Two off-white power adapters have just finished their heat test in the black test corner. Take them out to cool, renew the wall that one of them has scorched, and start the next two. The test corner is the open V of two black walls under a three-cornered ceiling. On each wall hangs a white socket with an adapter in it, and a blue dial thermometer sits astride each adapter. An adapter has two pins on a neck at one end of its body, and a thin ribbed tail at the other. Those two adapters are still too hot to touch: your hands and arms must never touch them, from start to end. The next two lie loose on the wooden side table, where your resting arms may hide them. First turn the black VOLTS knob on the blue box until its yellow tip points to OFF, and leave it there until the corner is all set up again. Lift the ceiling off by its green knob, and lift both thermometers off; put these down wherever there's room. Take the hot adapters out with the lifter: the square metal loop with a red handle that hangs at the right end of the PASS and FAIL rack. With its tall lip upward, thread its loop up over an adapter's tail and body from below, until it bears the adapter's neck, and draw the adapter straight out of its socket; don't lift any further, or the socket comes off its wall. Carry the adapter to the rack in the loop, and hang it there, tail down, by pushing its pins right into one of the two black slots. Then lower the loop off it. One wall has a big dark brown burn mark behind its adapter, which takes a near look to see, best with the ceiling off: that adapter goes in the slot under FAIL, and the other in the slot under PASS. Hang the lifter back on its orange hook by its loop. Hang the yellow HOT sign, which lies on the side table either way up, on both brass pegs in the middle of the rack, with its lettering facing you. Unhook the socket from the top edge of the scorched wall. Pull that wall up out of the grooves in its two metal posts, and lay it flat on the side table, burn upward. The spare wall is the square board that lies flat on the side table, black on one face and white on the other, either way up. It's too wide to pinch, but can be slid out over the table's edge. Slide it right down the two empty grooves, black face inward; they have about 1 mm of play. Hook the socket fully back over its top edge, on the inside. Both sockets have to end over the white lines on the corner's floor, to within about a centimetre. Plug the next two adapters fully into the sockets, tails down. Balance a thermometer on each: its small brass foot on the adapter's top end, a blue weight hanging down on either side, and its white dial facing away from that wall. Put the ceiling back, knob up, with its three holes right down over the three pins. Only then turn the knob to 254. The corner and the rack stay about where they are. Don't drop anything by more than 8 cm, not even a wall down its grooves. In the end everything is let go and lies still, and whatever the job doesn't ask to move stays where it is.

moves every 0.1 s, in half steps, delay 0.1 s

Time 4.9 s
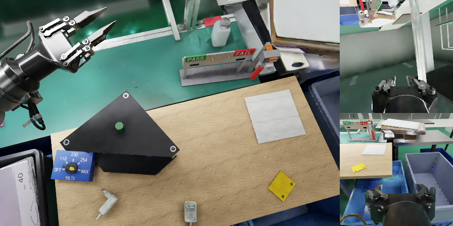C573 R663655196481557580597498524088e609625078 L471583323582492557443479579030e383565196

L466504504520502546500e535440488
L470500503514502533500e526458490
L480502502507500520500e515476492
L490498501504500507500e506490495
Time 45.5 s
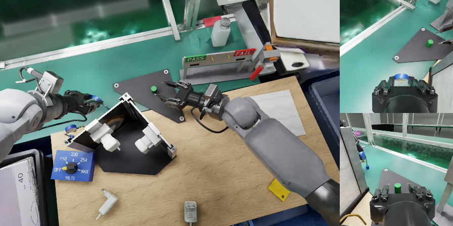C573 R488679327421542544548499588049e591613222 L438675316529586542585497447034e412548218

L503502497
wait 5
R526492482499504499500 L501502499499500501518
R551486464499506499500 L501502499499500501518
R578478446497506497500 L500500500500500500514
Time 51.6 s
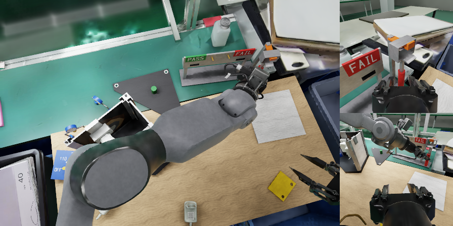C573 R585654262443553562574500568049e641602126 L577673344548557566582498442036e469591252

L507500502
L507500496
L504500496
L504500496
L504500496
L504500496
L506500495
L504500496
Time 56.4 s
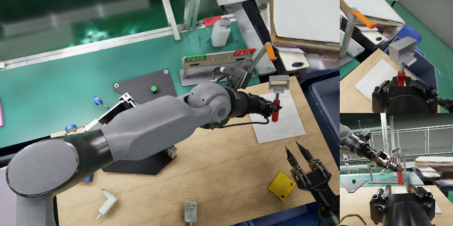C573 R589663275463509592593504537037e643602138 L585662305583554515549443435018e443599253

R499504499 L506490462474514480490
R499504499 L506492471478512485490e510500502
R500504500 L505492479484510488490e515490502
R500504500 L503494489492506494490
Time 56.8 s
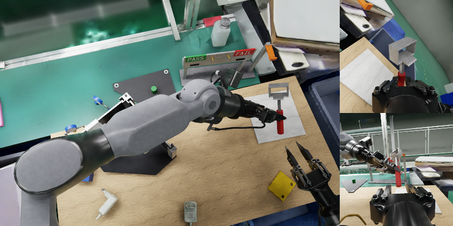C573 R589663275463509592593504537037e643602138 L586660295590542494532424443018e443603253

R499504499 L503494492493504495490
L503494494
L503496500e506490500
L504492502e506486500
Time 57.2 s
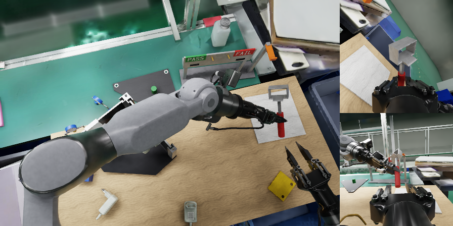C573 R589664275463509592593504537037e643602138 L586660293591540490528421446018e444603254

L503492503
L503490503
L503492503
L503492503
L503492503
L503492503
L503492503
L501492501
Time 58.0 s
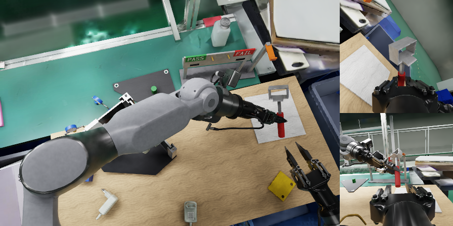C573 R589664275463509592593504537037e643602138 L586660293591540490528421446018e445602254

L503494500
hold
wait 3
R489504529
R477506555499500501500
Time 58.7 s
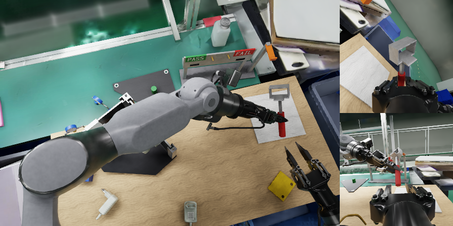C573 R589664275463509592593504537037e643602138 L587659293591539490528421445018e445602254

R474504558
R483504550
R490504536
R493500525
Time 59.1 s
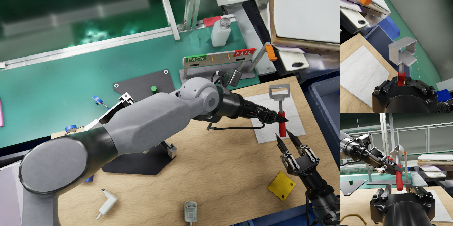C573 R584666286463510592593505537037e642602152 L587659293591539490528421445018e445602254

R501500513e500508503
R503500506e502508496
hold
hold
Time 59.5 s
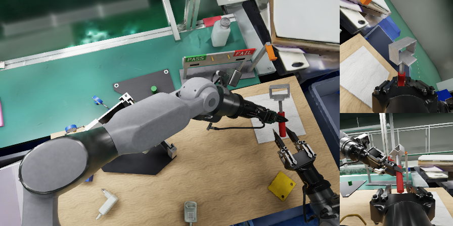C573 R583666289463510592593505537037e642603155 L587659293591539490528421445018e445602254

hold
hold
R501498501499500499463
R500498500499500499463
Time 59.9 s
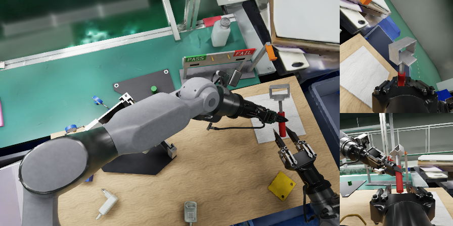C573 R583666289463510592593505537031e642603155 L587659293591539490528421445018e445602254

R500496500500500500476
R497496500501498501483
R496494501501498501483
R496494501501500501483
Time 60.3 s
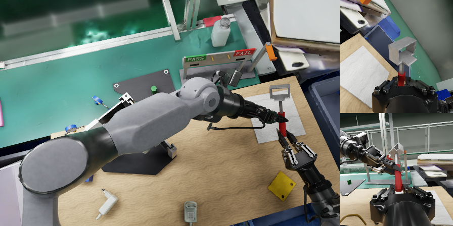C573 R584667289463511592593505537018e642603154 L587659293591539490528421445018e445602254

R496494501
R496494501
R496496501
R496496501
R496496498
R497496500
R496496501
R496496501
R497496500
R497496500
R496496501
R497496500
R497496500
R496496501
R496496501
R497496500
R497496500
R496496501
R497496500
R497496500
R496496501
R496496501
R497496500
R497496500
R497496500
R497496500 L500500500500500500519
R496496501 L500500500500500500519
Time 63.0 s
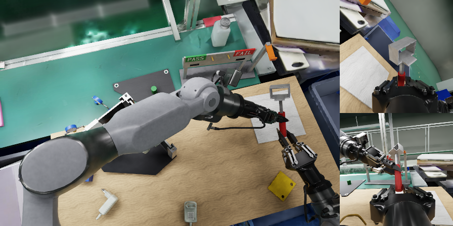C573 R584666289463511592593505536018e642603154 L587659293591539490528421445019e445602254

R497496500 L500500500500500500516
L500500500500500500505
hold
hold
